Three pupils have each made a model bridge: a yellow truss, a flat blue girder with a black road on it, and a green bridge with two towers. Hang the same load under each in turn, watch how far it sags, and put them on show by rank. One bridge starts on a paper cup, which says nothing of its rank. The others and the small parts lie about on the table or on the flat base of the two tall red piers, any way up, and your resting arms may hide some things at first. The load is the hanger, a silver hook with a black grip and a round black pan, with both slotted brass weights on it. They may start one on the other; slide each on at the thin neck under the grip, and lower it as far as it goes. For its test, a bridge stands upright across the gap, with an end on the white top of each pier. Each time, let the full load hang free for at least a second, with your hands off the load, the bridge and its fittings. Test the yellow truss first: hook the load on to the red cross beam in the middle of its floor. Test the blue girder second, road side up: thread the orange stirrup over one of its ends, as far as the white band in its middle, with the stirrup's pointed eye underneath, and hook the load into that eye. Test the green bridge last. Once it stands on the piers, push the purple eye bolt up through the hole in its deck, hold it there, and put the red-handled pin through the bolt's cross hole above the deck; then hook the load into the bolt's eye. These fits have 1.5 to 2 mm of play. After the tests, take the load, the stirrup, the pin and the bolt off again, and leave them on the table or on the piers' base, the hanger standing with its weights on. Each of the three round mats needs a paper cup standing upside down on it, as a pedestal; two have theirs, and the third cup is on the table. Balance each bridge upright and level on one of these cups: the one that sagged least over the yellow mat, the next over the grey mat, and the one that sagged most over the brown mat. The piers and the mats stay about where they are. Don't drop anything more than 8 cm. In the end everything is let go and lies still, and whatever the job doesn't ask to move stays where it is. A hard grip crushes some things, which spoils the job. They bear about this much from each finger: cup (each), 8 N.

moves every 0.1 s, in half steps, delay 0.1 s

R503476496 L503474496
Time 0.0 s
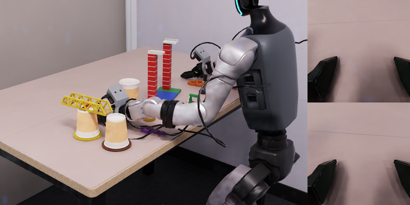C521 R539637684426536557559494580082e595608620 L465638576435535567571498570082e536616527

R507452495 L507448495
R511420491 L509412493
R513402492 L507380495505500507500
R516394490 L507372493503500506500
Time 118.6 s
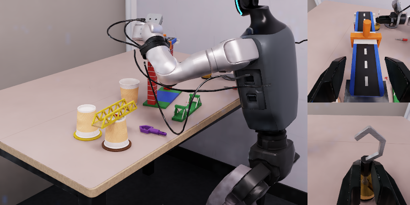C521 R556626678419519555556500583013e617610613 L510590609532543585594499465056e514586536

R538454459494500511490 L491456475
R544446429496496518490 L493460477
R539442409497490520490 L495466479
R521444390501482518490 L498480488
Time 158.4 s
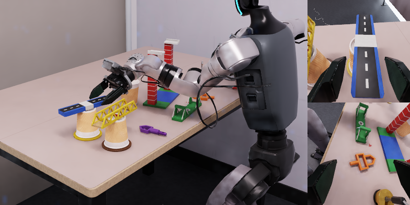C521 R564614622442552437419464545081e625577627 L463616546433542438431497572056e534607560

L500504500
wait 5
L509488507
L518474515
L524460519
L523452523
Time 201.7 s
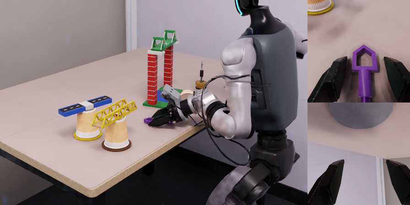C521 R585623681482564574402499478060e629591621 L502638563412545516519501598053e559620514

R506498503
R504498503
hold
hold
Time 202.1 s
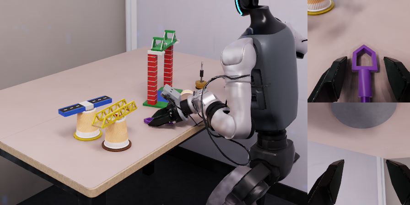C521 R585623681483564575402500478060e630590621 L502638563412545516519501598053e559620514

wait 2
R497492477487500504500 L500484498
R494486455473500506500 L501468496
R478478414448498513500 L501458496
R467474388431496517500 L501458496
R456482369421492519500 L493464509492520501500
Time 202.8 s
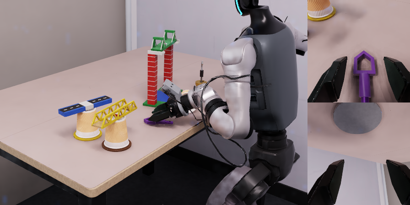C521 R584620673482576563402493480060e631587621 L502633563412544517519500598053e557619513

R451488362419492519500 L487468520486538500500
R444496363421490517504 L482472530478558501500
R440498364423490514500 L485474534476566499500
R438506364424490510508e479464521 L486478528472572498500
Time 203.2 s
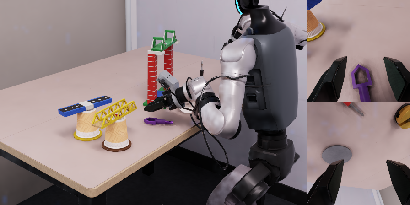C521 R576617652472593525404476483061e629582624 L500627567418545534543510590053e548615510

R438508366425492506506e470466524 L490480525472572498500
R435512372427494502509 L492484517470572498500
R429514371425494500507 L490482515470570500500
R430518377428494494509 L486480510469568502500
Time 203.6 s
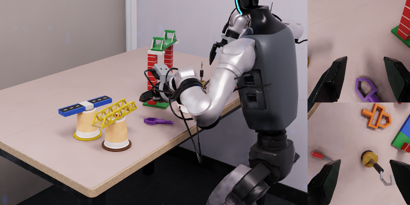C521 R563616631466593486407465488071e623579628 L499624572441555560579523557053e535602504

R432522379431494488506 L483478506471568504500
R429526389435496485506e413548512 L479478503471568504500
R426530397439496486500e408544505 L479478503471568506500
R430538411446498484500 L480478501471568506500
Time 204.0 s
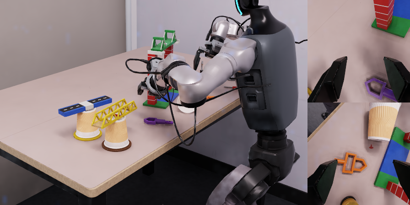C521 R549618612470582451406465498079e609589631 L499621574471566569595529511053e527587503

R434544420452500485500 L480484497467568505500
R451538445465502487500 L479486491467568505500
R465530461475500490500 L477490489465568505500
R481516479486500496500 L478492485465568505500
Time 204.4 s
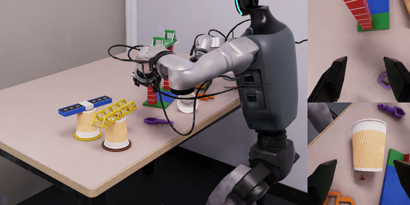C521 R539626600476569432404473507080e596596629 L499617576501577563588529463053e522581509

R488502486494498501500e488492502 L478490485467570507500
R495494491e495484507 L478494481469568508505
R498492488 L482496481473568508505
R498492486494496501500 L487500478475566509500
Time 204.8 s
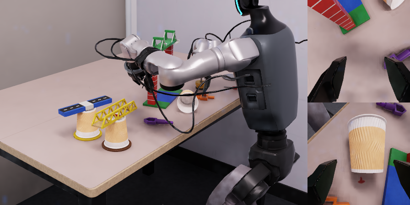C521 R537628600476568431404475509080e594596629 L498616575524588542561520423056e516582520

R496490487496496501500 L491504475476566511500
R497492492 L502522468479568509500
R499496494 L511538463479570507500
R501498496 L516548460484566512500
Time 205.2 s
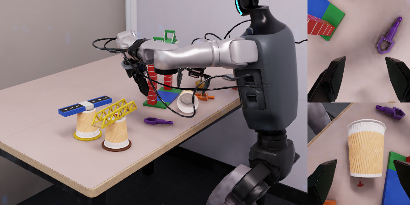C521 R537627598476567430404475508080e594596629 L498619571530594515521509403057e513576529

L516548460488562516500
L510538469494544515500
L505528478498532514500
L497510492503514510500e501484494
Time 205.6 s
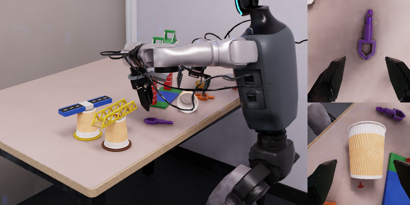C521 R537627598477567429404475508080e594596629 L502628564526596496486500401057e513576530

L492498501503504506500e500482500
L491494505
L491492509506496501500
L490488513508496503500
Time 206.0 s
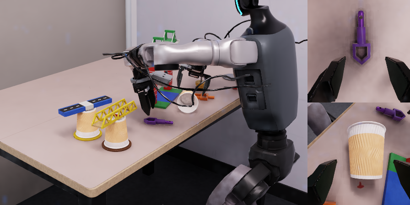C521 R537627598477567429404475508080e594596629 L503630561524597493479498402057e513575529

L490488513508494503500
L492490511506496503500
L495492507
L495494505
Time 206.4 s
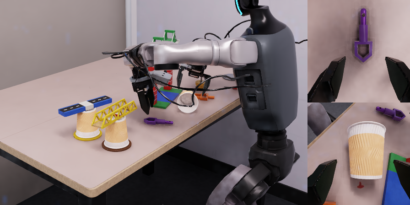C521 R537627598477567429404475508080e594596629 L502629562523597496481500402057e513574529

L497496504
hold
hold
hold
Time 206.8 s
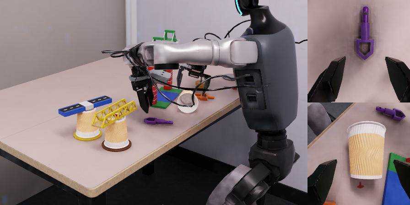C521 R537627598477567429404475508080e594596629 L502628563523597497482501402057e513574530

hold
L502516500
L504530499498500498500
L503534494
L499532492
L499528492
